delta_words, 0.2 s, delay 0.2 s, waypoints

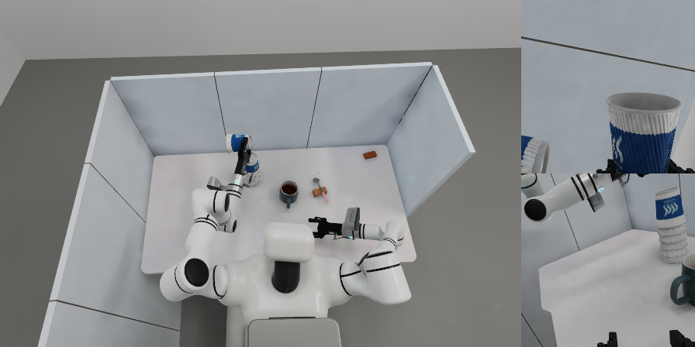R 180 1217 450, -88 40 24, 36 25 90, 62. L -70 995 712, 24 -18 95, -19 -97 -14, 59. Camera 1299, -2 86 50, 100 2 0

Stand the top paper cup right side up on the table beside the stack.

L right 4 up 1 near 1 tipaway 12 ccw 9 tipleft 48 close 2
